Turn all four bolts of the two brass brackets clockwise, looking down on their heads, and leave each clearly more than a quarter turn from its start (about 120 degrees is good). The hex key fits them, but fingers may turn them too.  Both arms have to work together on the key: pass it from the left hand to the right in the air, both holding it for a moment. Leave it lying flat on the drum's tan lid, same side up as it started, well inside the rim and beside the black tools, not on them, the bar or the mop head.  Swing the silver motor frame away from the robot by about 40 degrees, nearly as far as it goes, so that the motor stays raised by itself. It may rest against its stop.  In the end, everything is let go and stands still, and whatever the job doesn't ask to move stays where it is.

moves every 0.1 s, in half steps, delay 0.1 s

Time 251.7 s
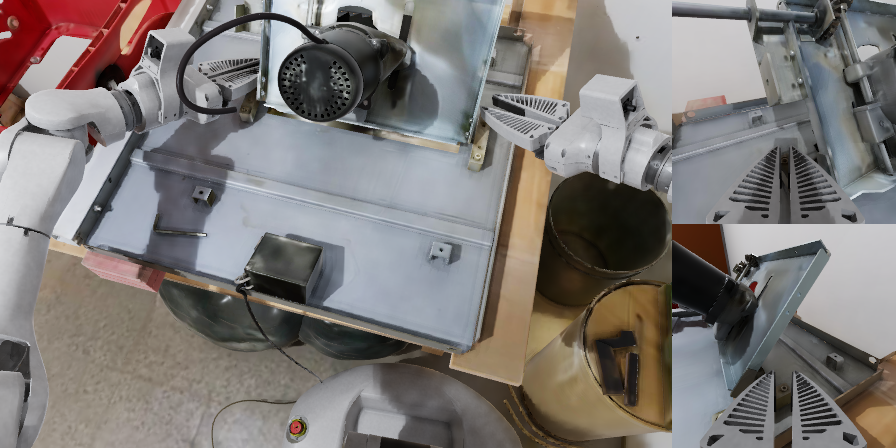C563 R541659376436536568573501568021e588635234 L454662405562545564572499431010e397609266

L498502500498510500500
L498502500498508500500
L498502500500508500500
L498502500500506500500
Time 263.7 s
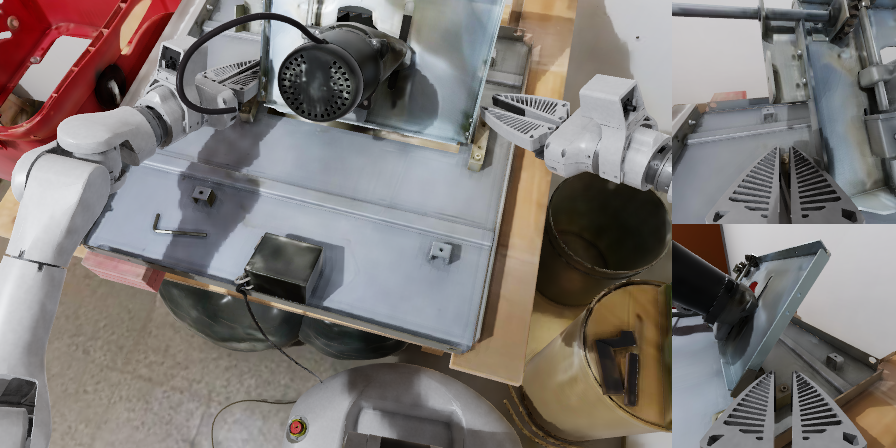C563 R541659376436536568573501568021e588635234 L453662406547545576585499448011e393618258

L498504498
L498504498
L498504498
L498504498
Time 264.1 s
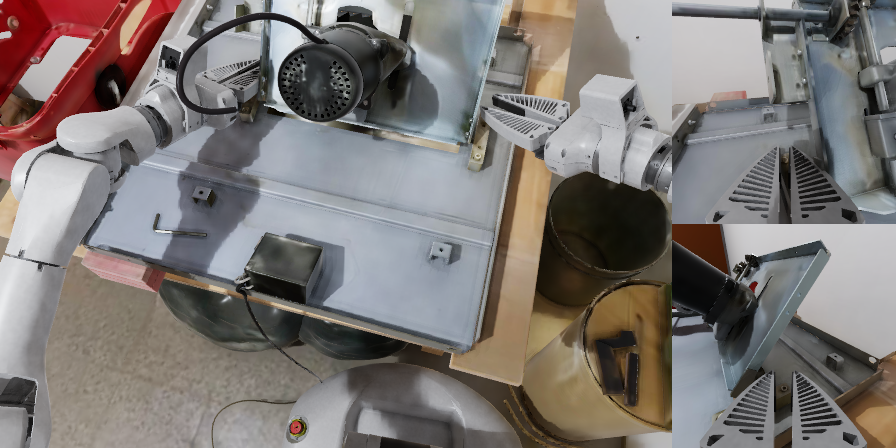C563 R541659376436536568573501568021e588635234 L453662406547545576585499448011e393618258

L498504498
L498504498
L498504498
L498504498
L498504498500502500500
L498504498
L498504498500504500500
L498504498500508502500
L498504498500510502500
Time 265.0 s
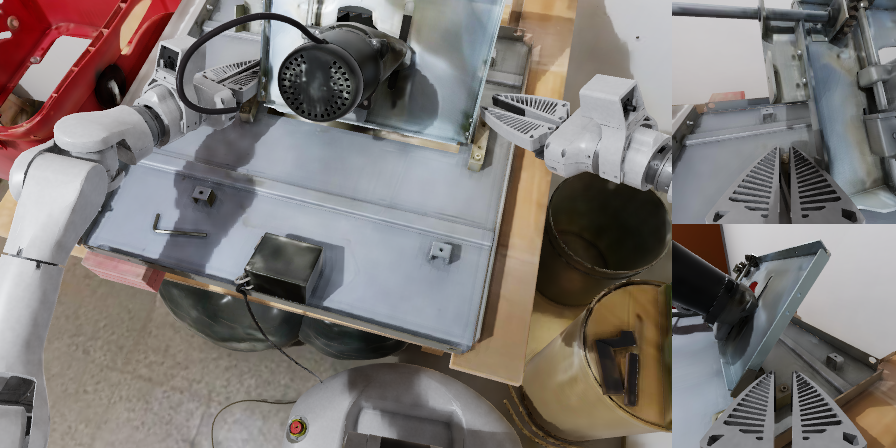C563 R541659376436536568573501568021e588635234 L453662406549544575584499446011e393618258

L498504498498510500500
L498504498498510500500
L498504498498510500500
L498504498500510502500
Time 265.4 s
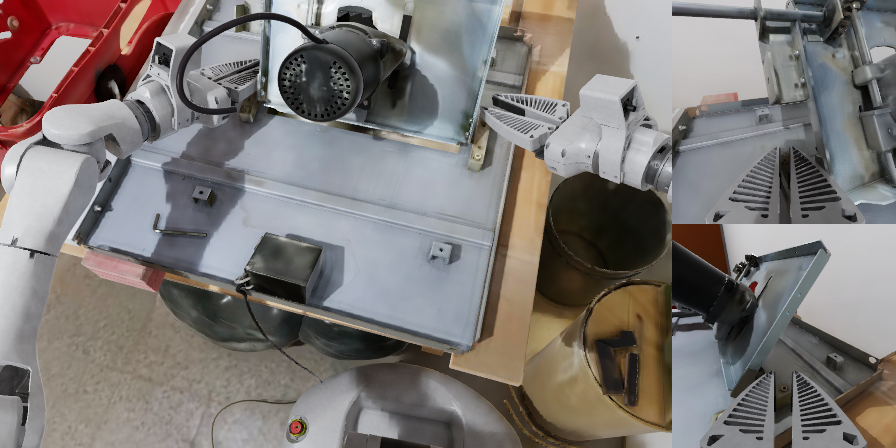C563 R541659376436536568573501568021e588635234 L453662406554544571580499440011e394614261

L498504498500510502500
L498504498498510500500
L496504499498510500500
L496504499500510500500
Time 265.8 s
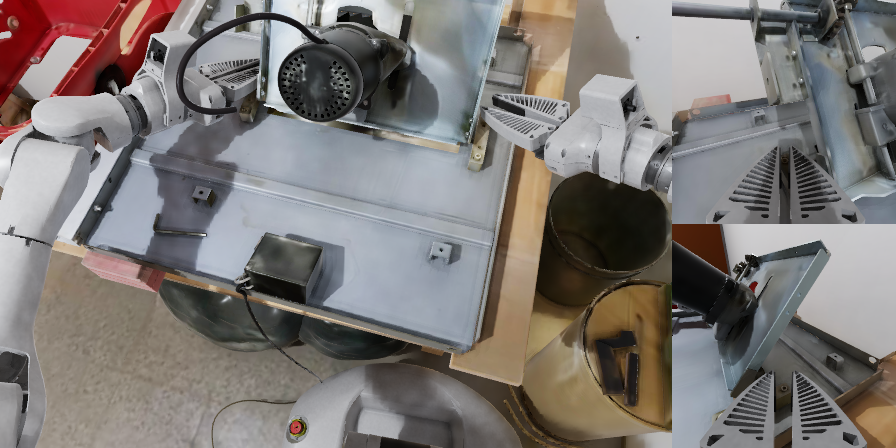C563 R541659376436536568573501568021e588635234 L453662405559544567575499434010e395611263

L496506499500510502500
L496506499498510502500
L496506499498508502500
L496506499498508502500
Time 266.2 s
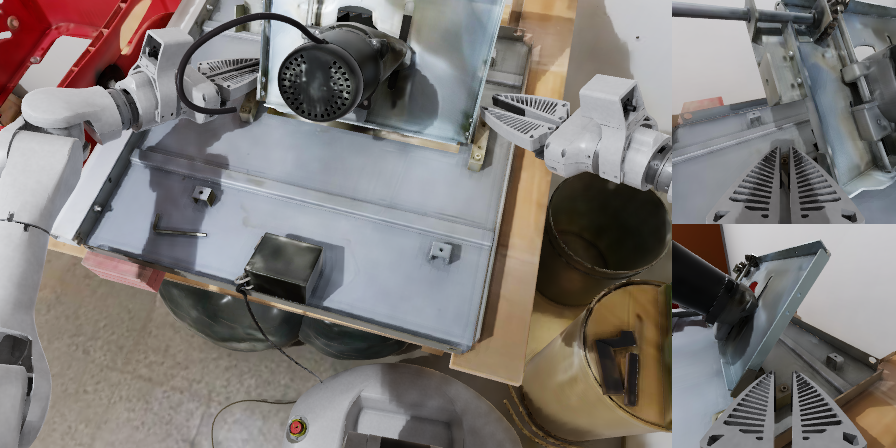C563 R541659376436536568573501568021e588635234 L454662405564544563570499429010e398608267

L496506499500510502500
L496506499500510500500
L496506499498508500500
L496506501
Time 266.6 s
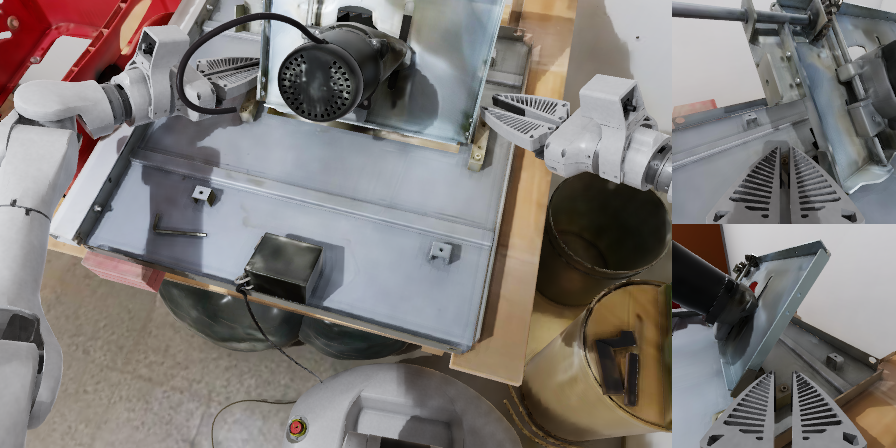C563 R541659376436536568573501568021e588635234 L454662405569544558565499424010e402604271

L496506501498502502500
L496508499
L496508499
L496508499
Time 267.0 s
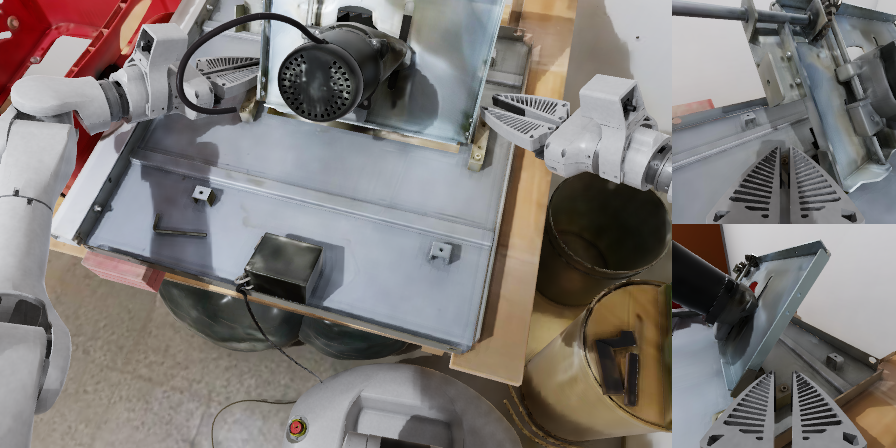C563 R541659376436536568573501568021e588635234 L454662405570544557564498423010e405601274

L496508499
L496508499
L496508499
L496508499
L496508499
L496508499500500502514
L496508501500500502506
L498506498
L502502498
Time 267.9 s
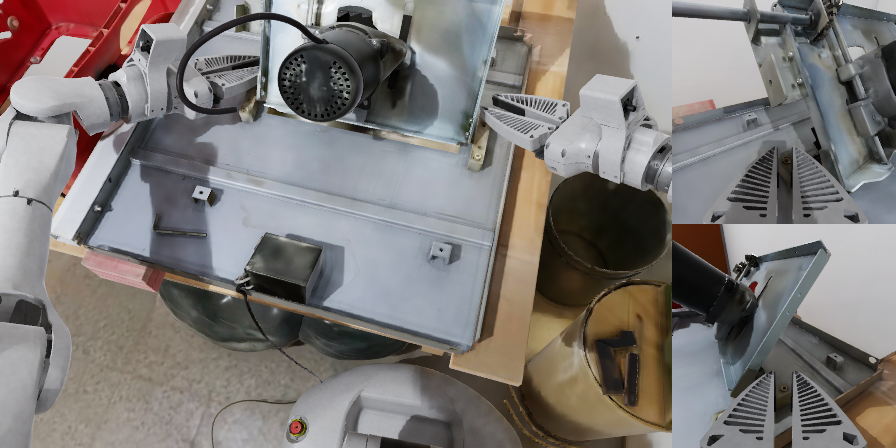C563 R541659376436536568573501568021e588635234 L453662406569544557564499423017e405601274

L502498498
L500494500
L498492500500496502500
L498490502500492502500
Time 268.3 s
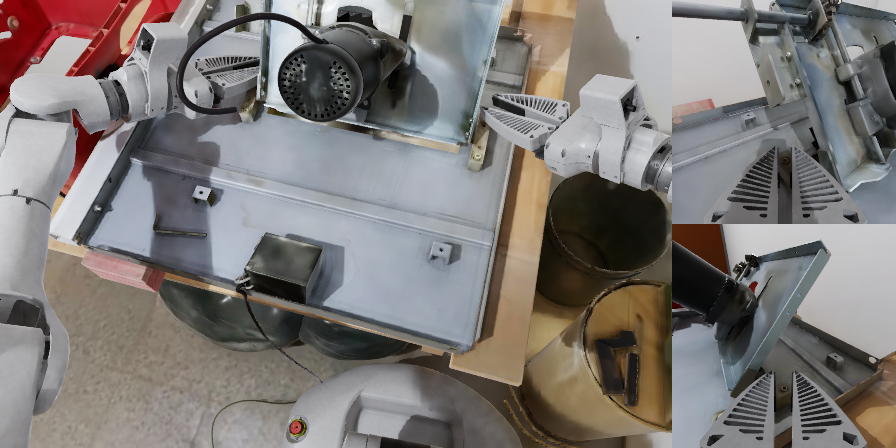C563 R541659376436536568573501568021e588635234 L453661405569545557564499424015e404602273

L499498496500486500500
L499502496500482500500
L501512492498478502500
L503510493498474500500
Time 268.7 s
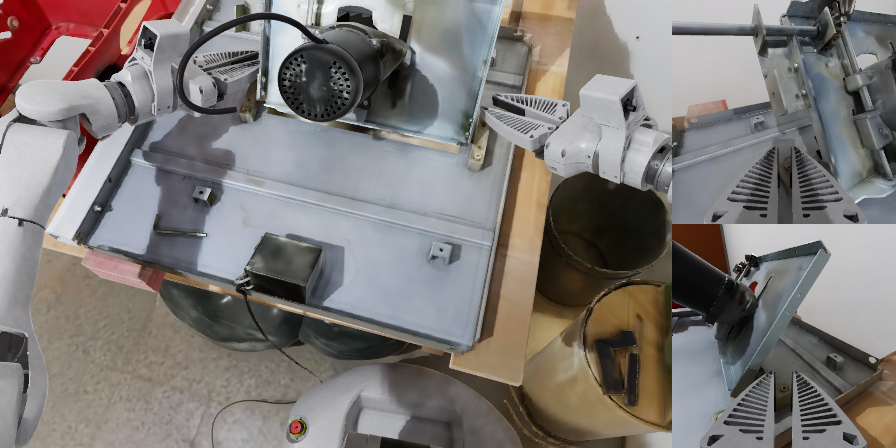C563 R541659376436536568573501568021e588635234 L453659407561544565573499432015e397608266

L505512491498476500500
L506516491498480500500
L507512493500486500500
L511512494500490500500
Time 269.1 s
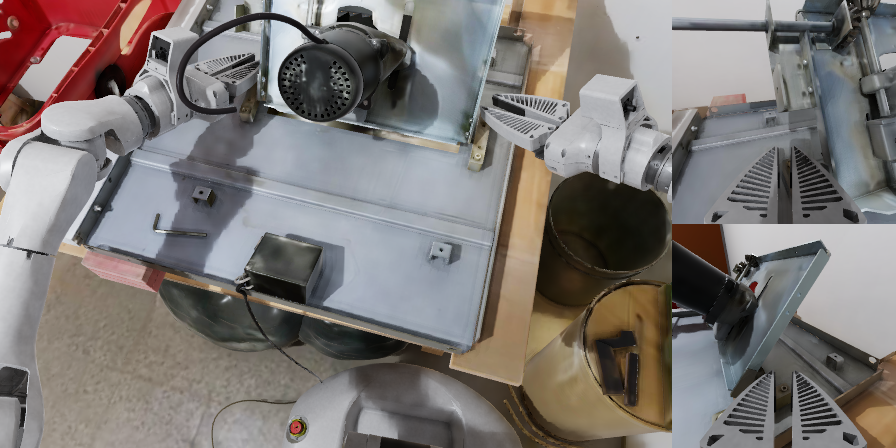C563 R541659376436536568573501568021e588635234 L452660406549545575584499446015e393615260

L509510496
L508510497
L504506499
L504506499
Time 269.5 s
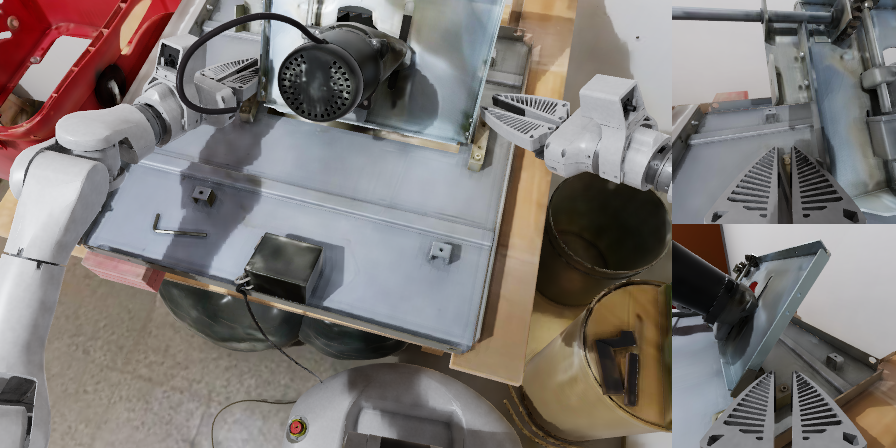C563 R541659376436536568573501568021e588635234 L452662406546545576586499448015e393618258

L504504499500500498496
L502504500
hold
hold
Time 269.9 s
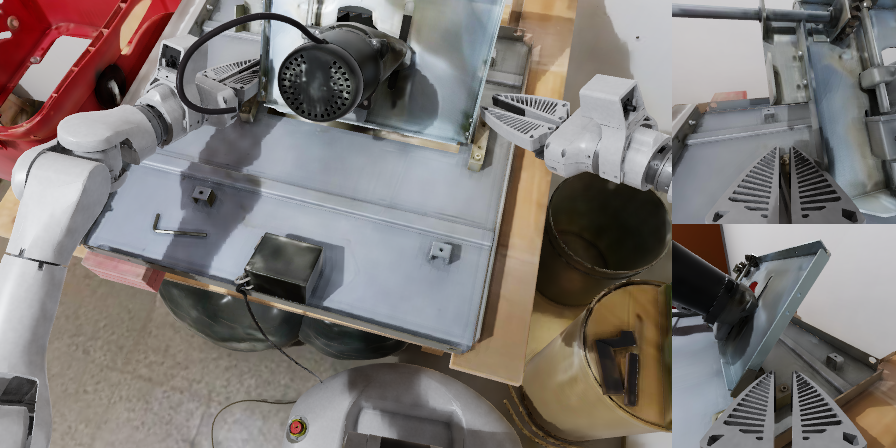C563 R541659376436536568573501568021e588635234 L453662406547545576586499448012e394618258

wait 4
L498506498
L498508498
L498508498500500500495
L498508498500500502495
L496508499498500502495
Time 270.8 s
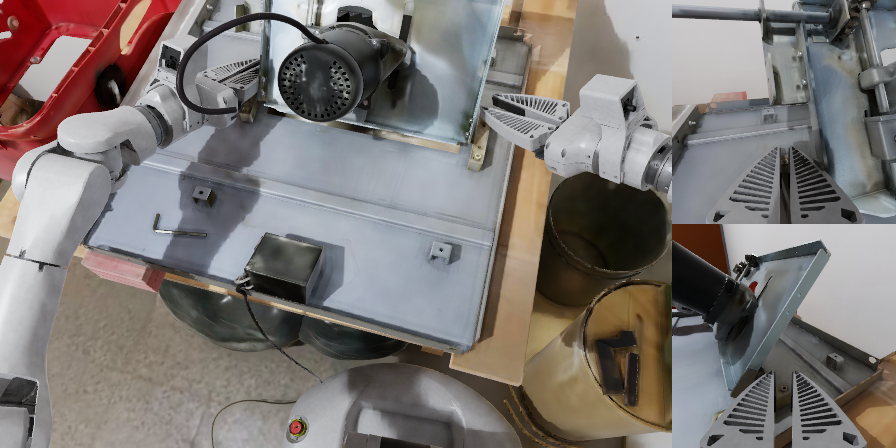C563 R541659376436536568573501568021e588635234 L453662406547544576585499448009e394619258

L495510497498500502495
L495510497498500500495
L495510497498500500495
L495510497498500500506
L495510497
L495510497
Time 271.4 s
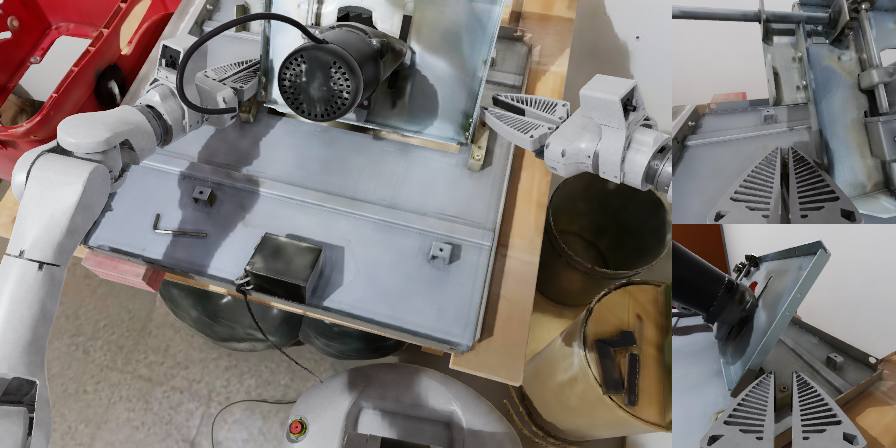C563 R541659376436536568573501568021e588635234 L453662406547544576585499448008e394618258

L495510497
L495510497
L495510497
L495510497
L495510497498502502500
L495510497498506502500
L495508497498506502500
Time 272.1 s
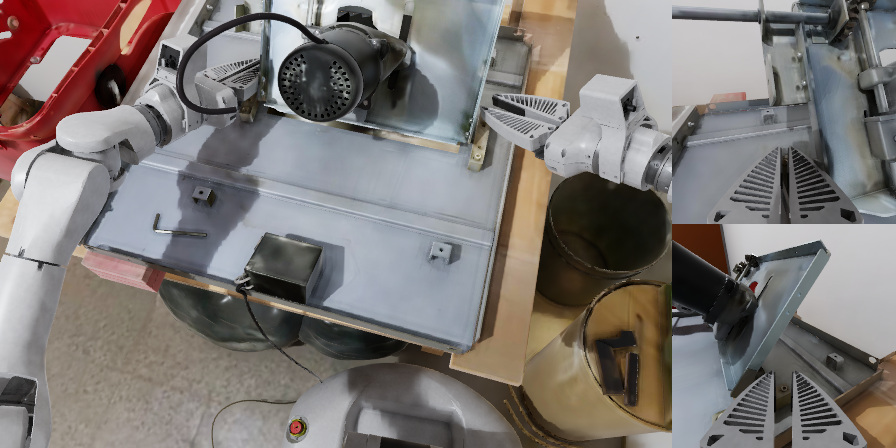C563 R541659376436536568573501568021e588635234 L453662406548544576585499447008e394618258

L495508497498508500500
L495510497498510500500
L495510497498510500500
L495508497498510502500
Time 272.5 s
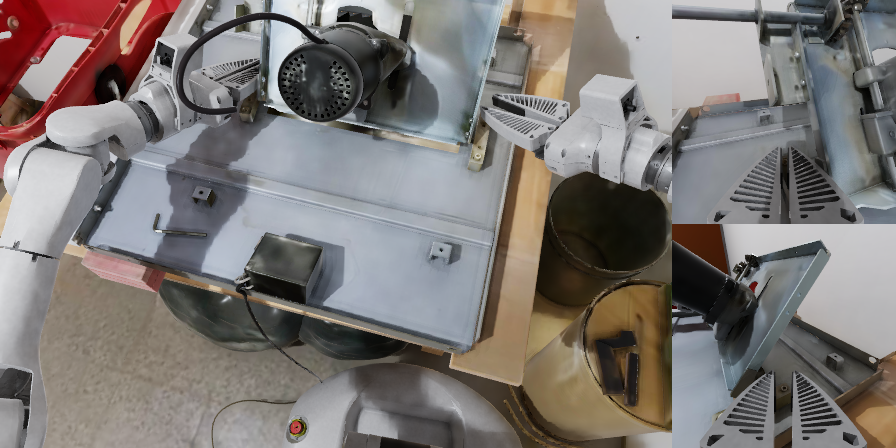C563 R541659376436536568573501568021e588635234 L453662406553544573581499441008e394615260

L495508497498510502500
L495508497498510500500
L496510499498510500500
L496510499498510502500
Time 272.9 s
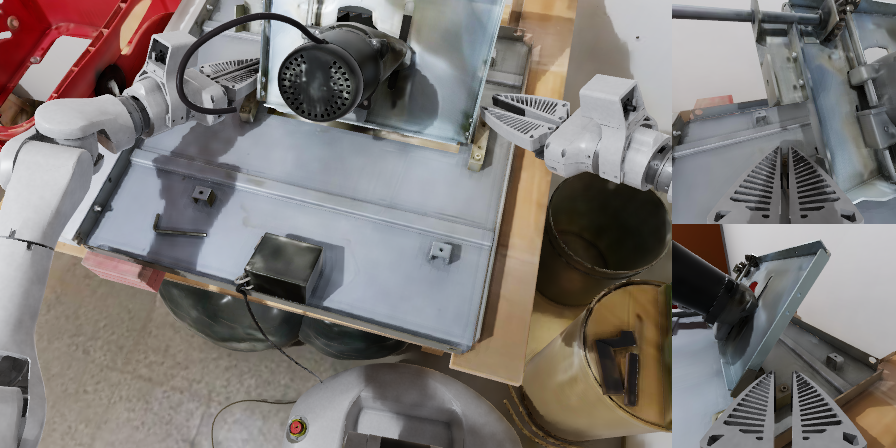C563 R541659376436536568573501568021e588635234 L454662406558544569577499436007e395613262

L496508499498508502500
L496508499498508502500
L496510499498510502500
L496508499498510502500
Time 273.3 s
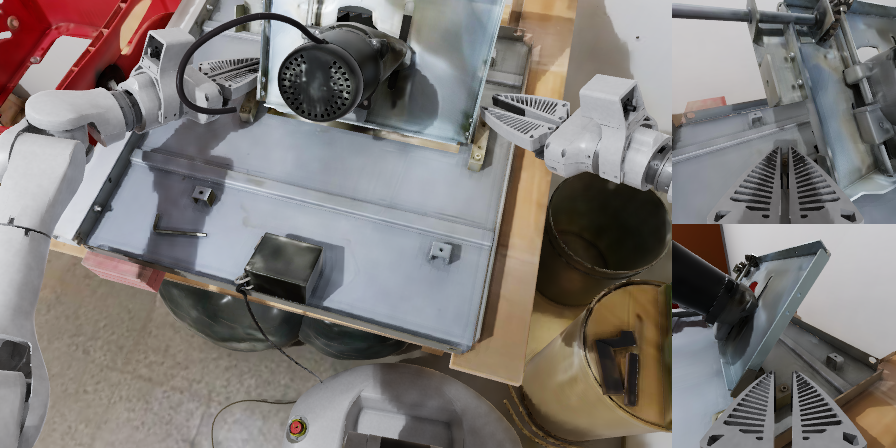C563 R541659376436536568573501568021e588635234 L454662406563544564572499430007e397609266

L496508499498510502500
L496508499498510502500
L496508499498508500500
L496508499498506500500
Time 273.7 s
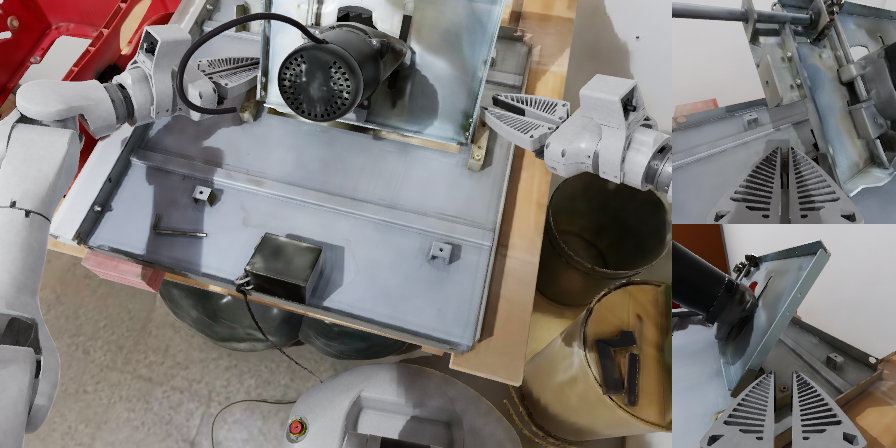C563 R541659376436536568573501568021e588635234 L454662405567544559566499425007e401605271

L496510499
L496510499500504502500
L496510499
L496510499
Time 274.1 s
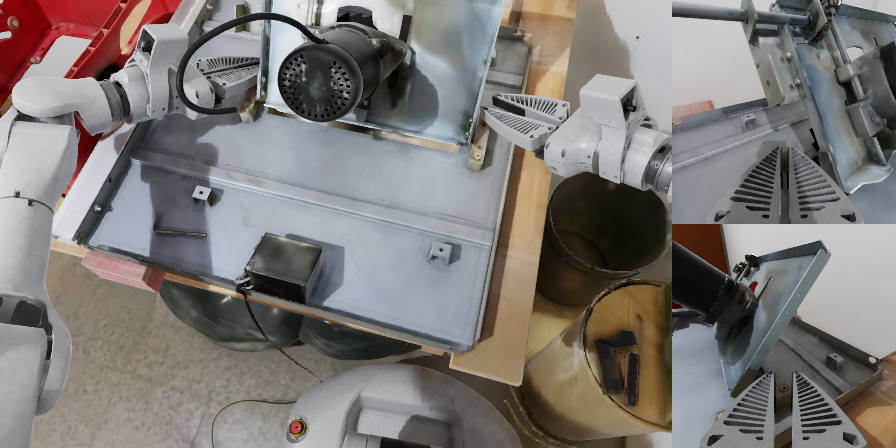C563 R541659376436536568573501568021e588635234 L454662405570543557564498423007e405602274

L496510499e495506495
L496510499
L496510499
L496510499
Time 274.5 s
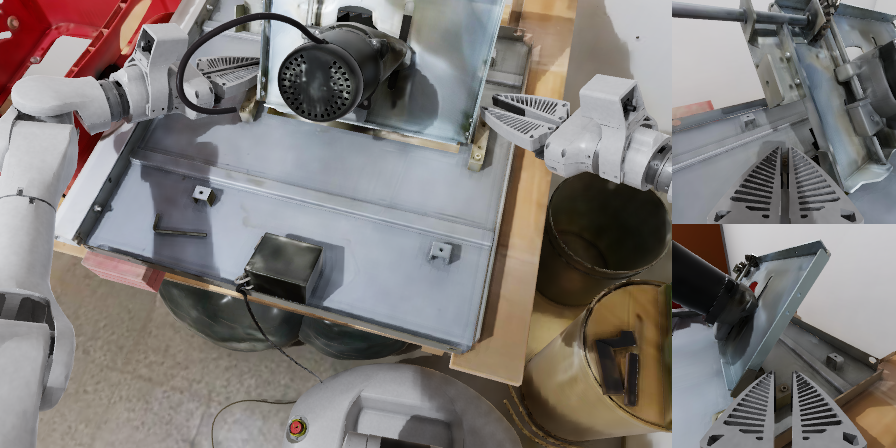C563 R541659376436536568573501568021e588635234 L454662405570544557563499423007e406602274

L496510499
L496510499
L496510499498498502514
L496510499498498502508
L498506498
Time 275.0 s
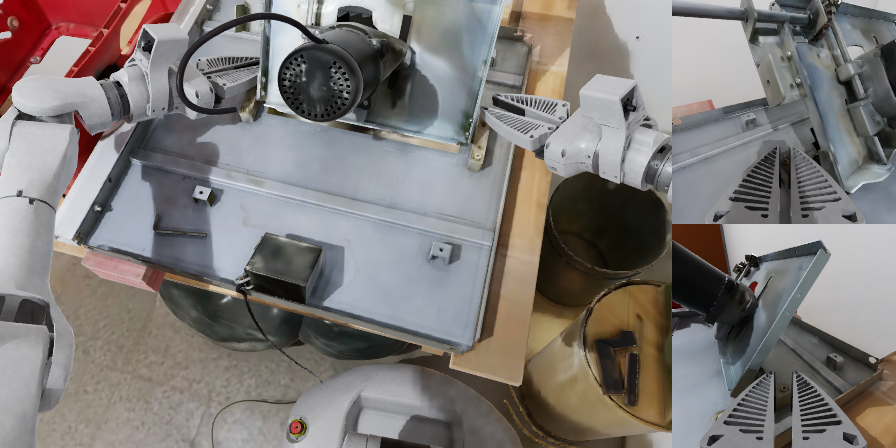C563 R541659376436536568573501568021e588635234 L454662406569544557564499423013e405602274

L500504498
L500500498
L500494498
L500492498498496502500
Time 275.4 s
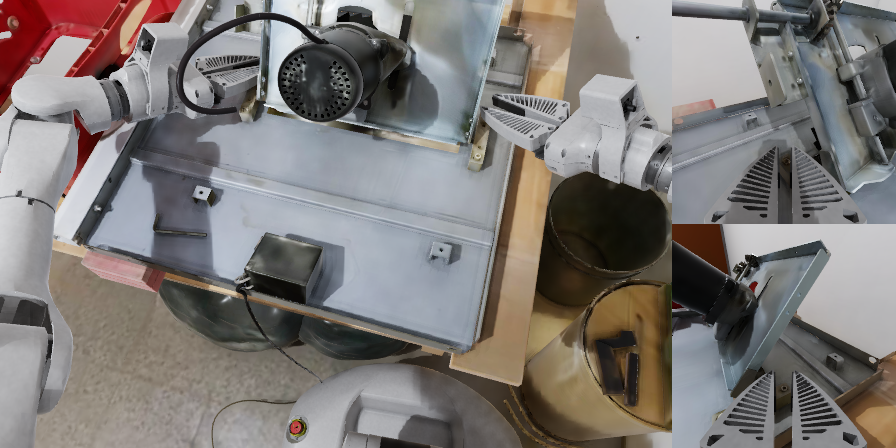C563 R541659376436536568573501568021e588635234 L453662406569545557564499423015e404603273

L500490500500492502500
L500498498500486500500
L499504496500482500500
L503510491500478500500
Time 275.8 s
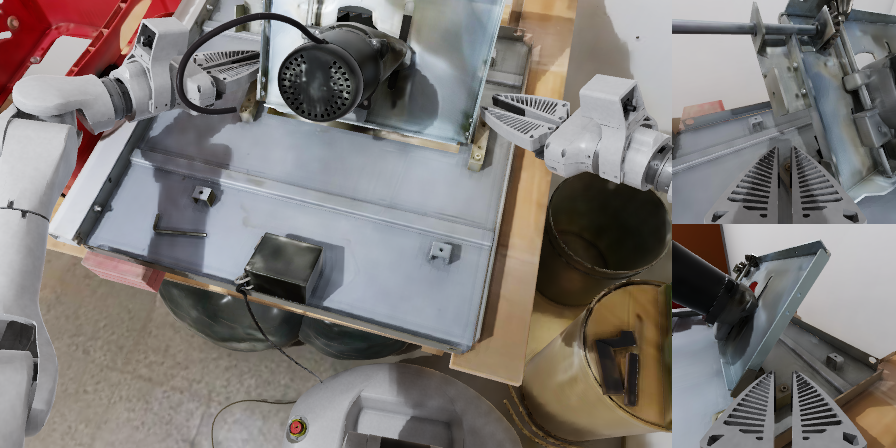C563 R541659376436536568573501568021e588635234 L453659407564545563571499429015e399608268

L503512491498472500500
L504516489498476500500
L506516489498480500500
L507514493498486500500
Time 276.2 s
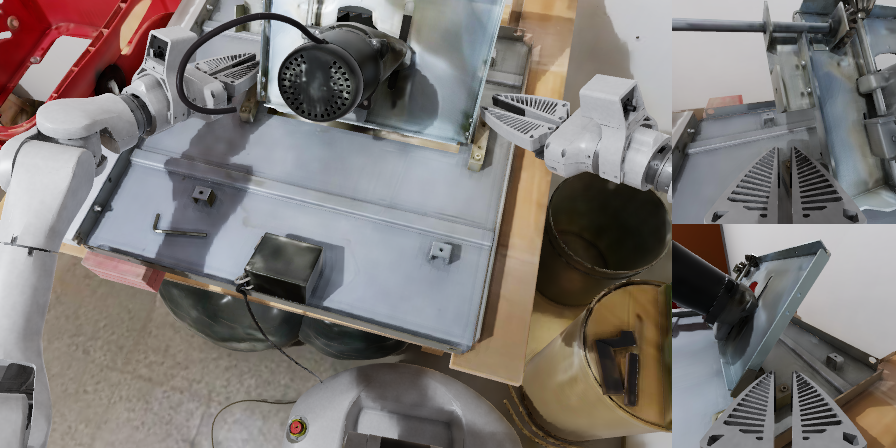C563 R541659376436536568573501568021e588635234 L452660407551545574583499444015e394617260

L511512494500490500500
L509510496
L509514494
L507514495
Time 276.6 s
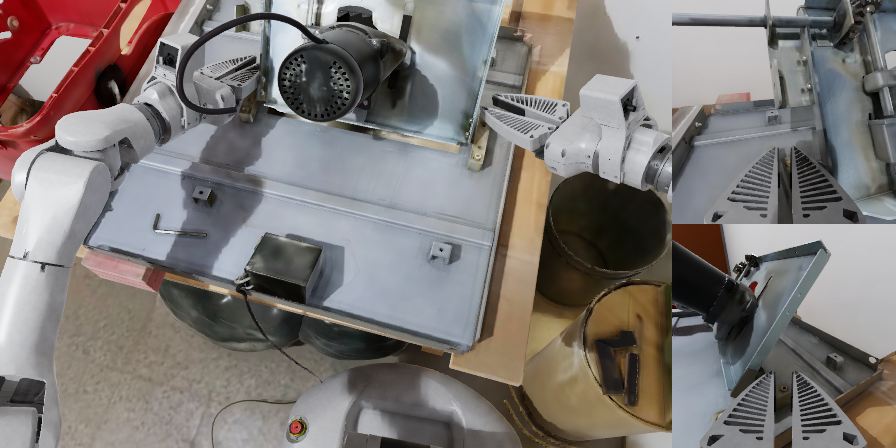C563 R541659376436536568573501568021e588635234 L452661406545545577586500450015e395621258

L505514495
L505512495
L504510497
L504510497
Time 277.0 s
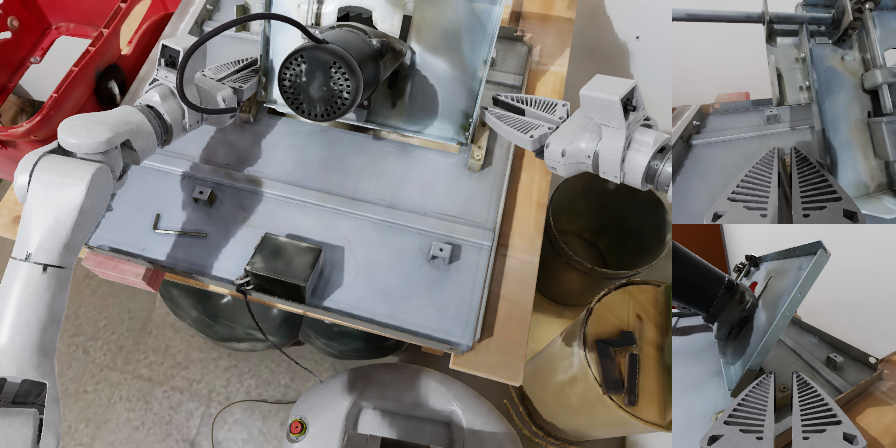C563 R541659376436536568573501568021e588635234 L452661406546544577586500449015e395621258

L504510497
L503510495
L503508495
L503508495
L501512496
L501514494
L501514494498502500495
L501514494498502500495
L499512494498500500495
L495512497498500500495
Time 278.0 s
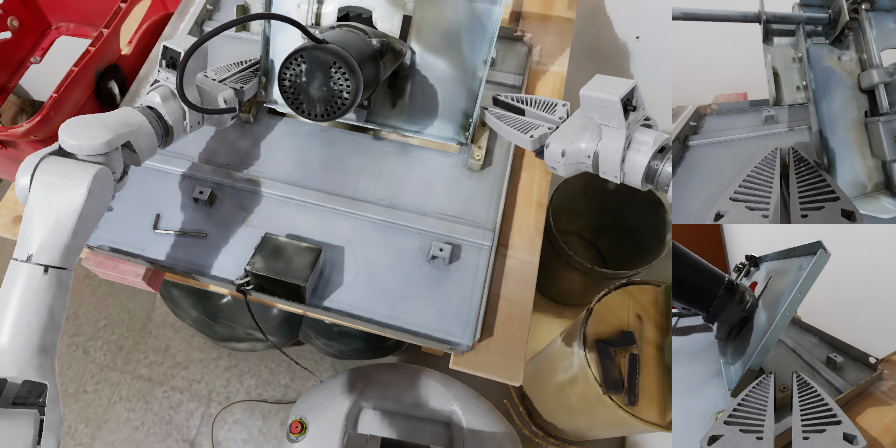C563 R541659376436536568573501568021e588635234 L453661406547544577586499448008e395621257

L495514497496500501495
L495514497496500503495
L495512497498498502495
L495512497498498502506
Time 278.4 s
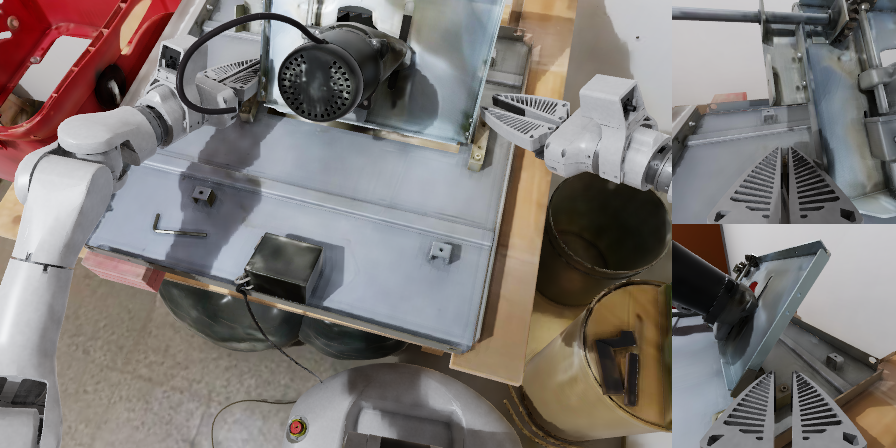C563 R541659376436536568573501568021e588635234 L453661406547544577586499448007e395621258

L495514497
L495512497
L495512497
L495514497
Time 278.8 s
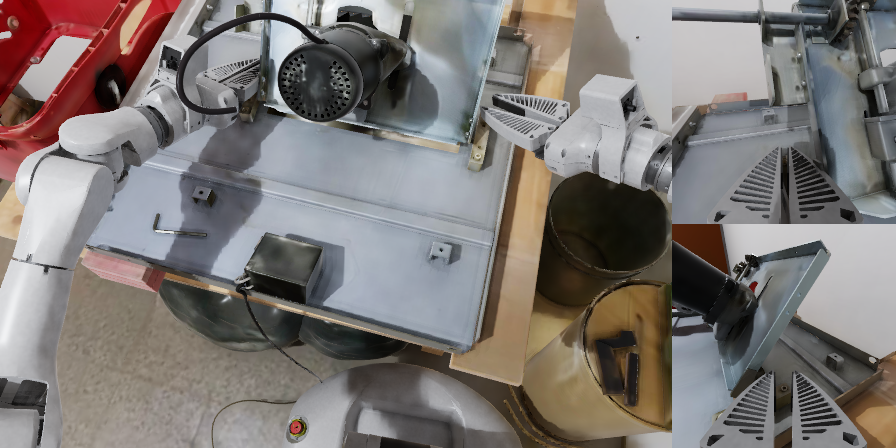C563 R541659376436536568573501568021e588635234 L453661406547544577586499448007e395621258

L495514497498500500500
L495512497498502500500
L495512497498504500500
L495512497496506503500
L495512497496508503500
L495512497498510502500
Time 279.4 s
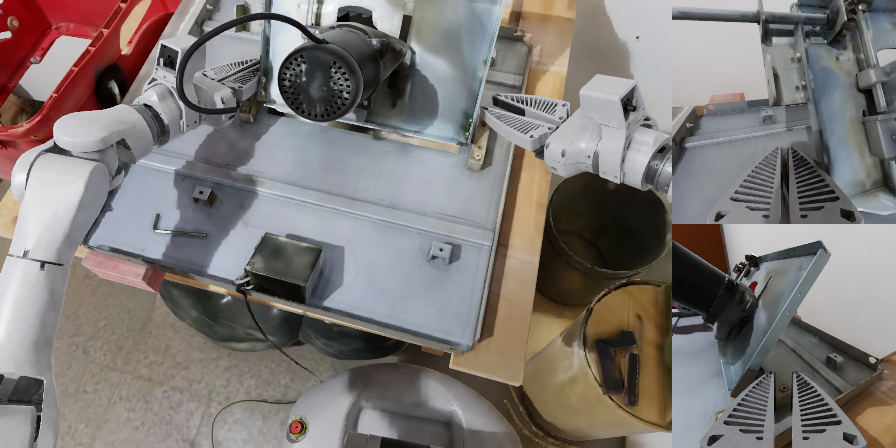C563 R541659376436536568573501568021e588635234 L453661406549544575584499446007e395620258

L495512497498510502500
L495512497498510500500
L495512497498510500500
L495512497498508502500
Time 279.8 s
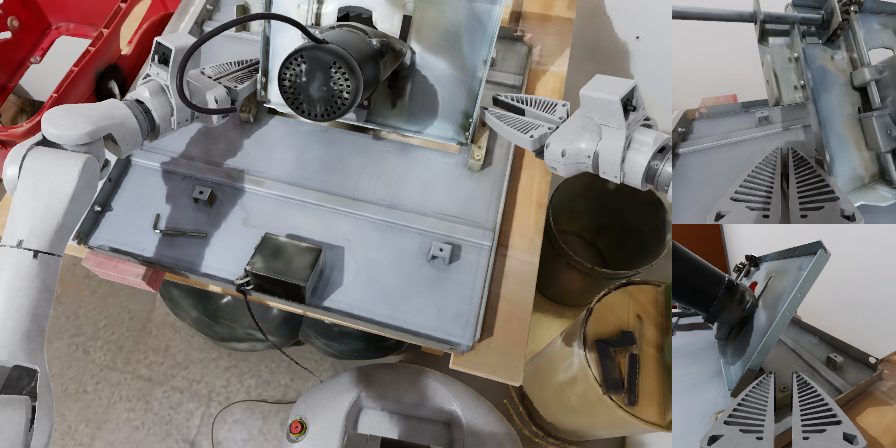C563 R541659376436536568573501568021e588635234 L454661406555544571579499439007e395616261

L495512497498508502500
L495512497498510502500
L495512497498510502500
L495512497496510503500
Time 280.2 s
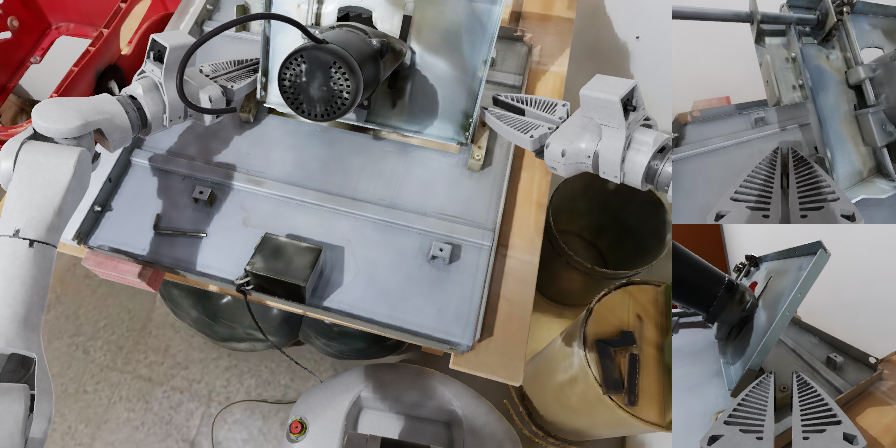C563 R541659376436536568573501568021e588635234 L454661406560543567575499434007e396613263

L495512497496510503500
L495512497498510502500
L495512497498510502500
L495512497498510502500
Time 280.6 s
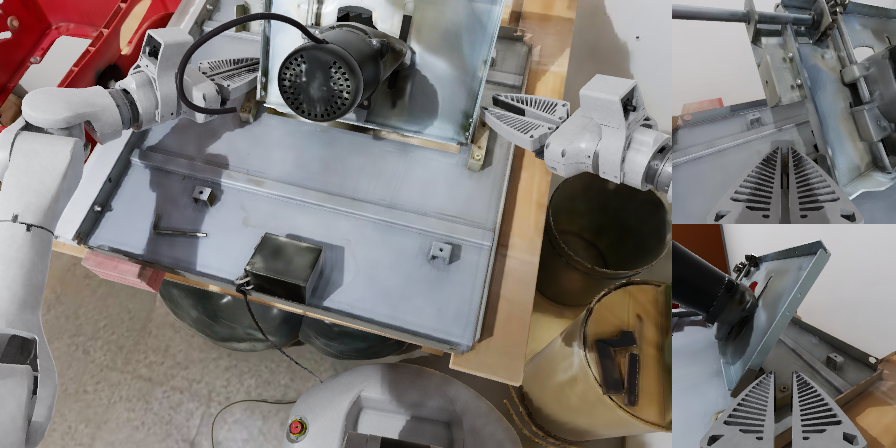C563 R541659376436536568573501568021e588635234 L454661405565544563570499428007e399609267

L495512497498508502500
L495512497498506502500
L495512497
L495512497496504503500
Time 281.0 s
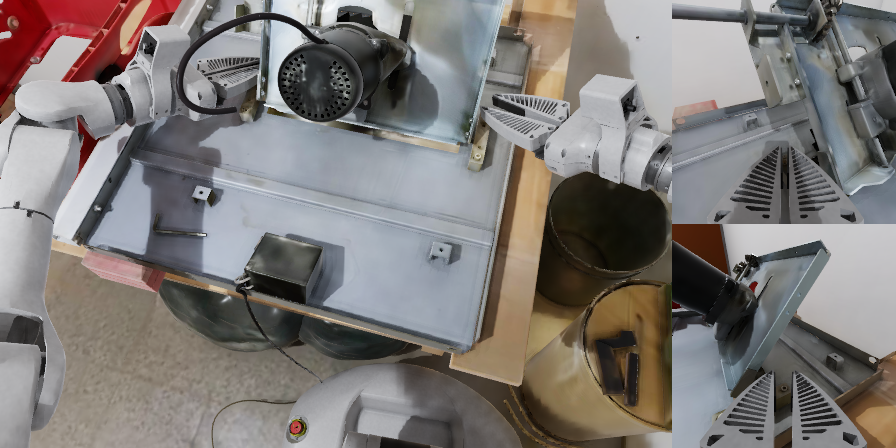C563 R541659376436536568573501568021e588635234 L454661405568543559566499425007e402606270

L495514497e515488514
L496512499
L495514497
L495514497
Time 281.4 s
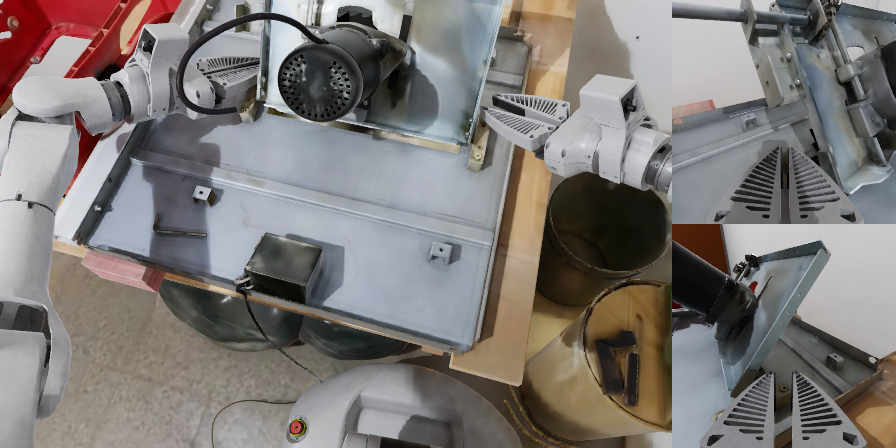C563 R541659376436536568573501568021e588635234 L454661405569544558564499424007e404604272

L495514497
L495514497
L495514497
L495514497
L495512497498500502514
L495512497498500502509
L497510496498500502505
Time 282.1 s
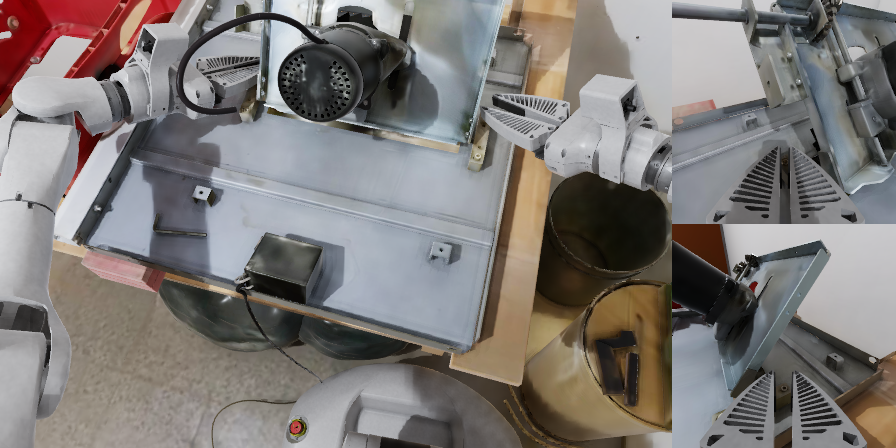C563 R541659376436536568573501568021e588635234 L454662406569544558565499424012e404604272

L502506498
L500502498
L500498498
L500494498500496502500
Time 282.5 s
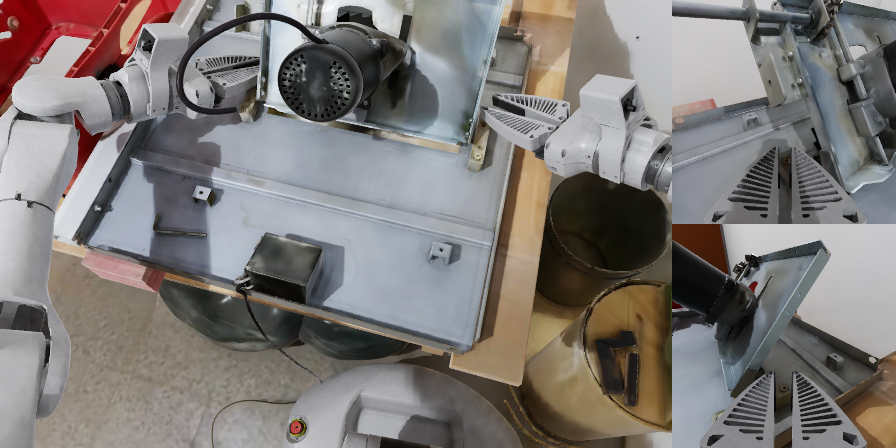C563 R541659376436536568573501568021e588635234 L453662406568545558565499424014e403604272

L500492498500492502500
L501500496500488500500
L499504496500482500500
L501508494500478500500
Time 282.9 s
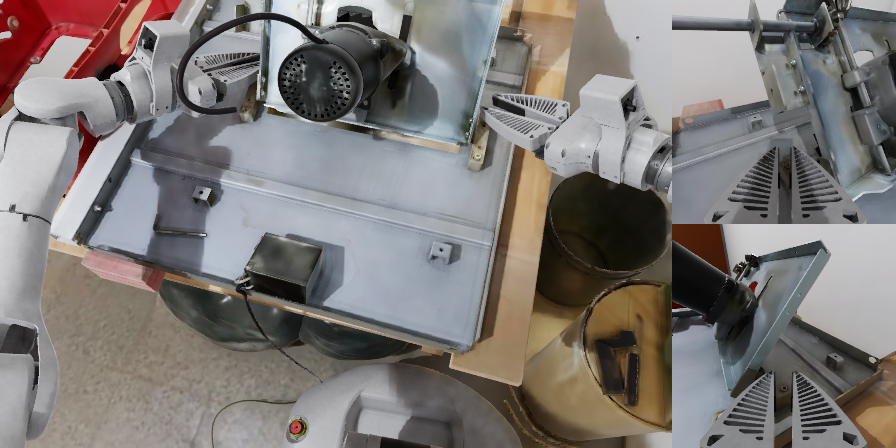C563 R541659376436536568573501568021e588635234 L453660406563545563571499429014e399609267

L503512491498474500500
L505514491498476500500
L506512491498482500500
L509512492500488500500
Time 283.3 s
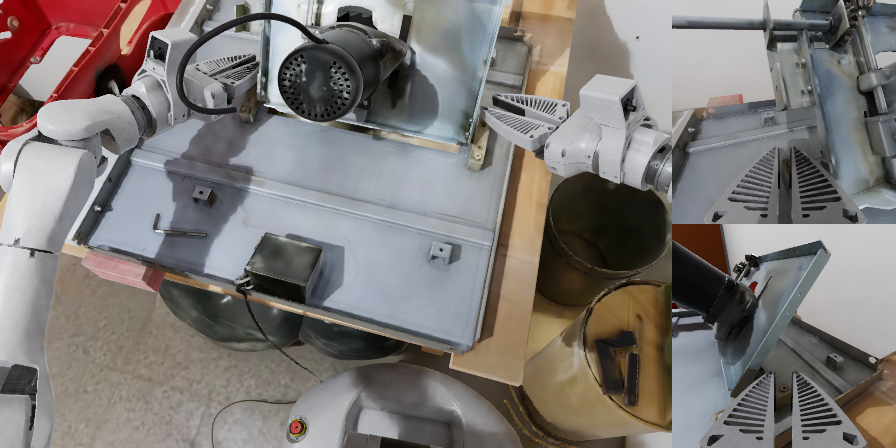C563 R541659376436536568573501568021e588635234 L452660406551545574582499443014e395618260

L509512494500490500500
L507514495
L507516495
L505516495
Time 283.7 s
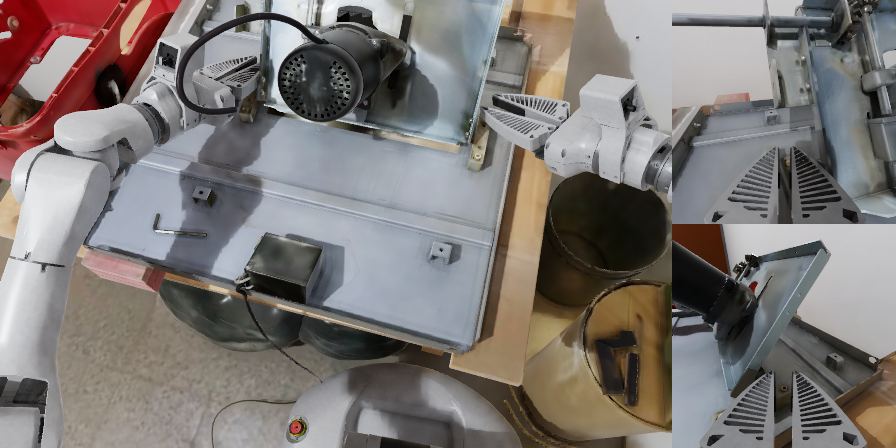C563 R541659376436536568573501568021e588635234 L452661406546544577586500449014e395621258

L503516495
L503516495
L503516495
L503516495
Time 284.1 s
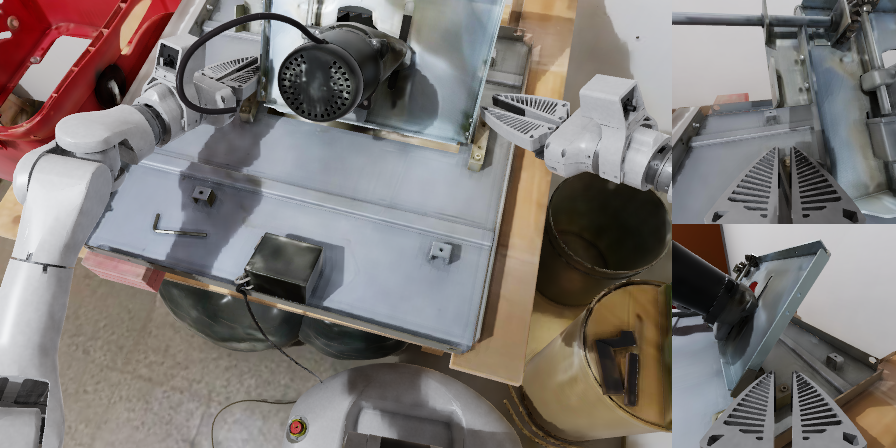C563 R541659376436536568573501568021e588635234 L452661406546544577586500448014e395622258

L503514495
L501510496
L501510496
L501510496
L501514496
L501516494
L501516494498500500495
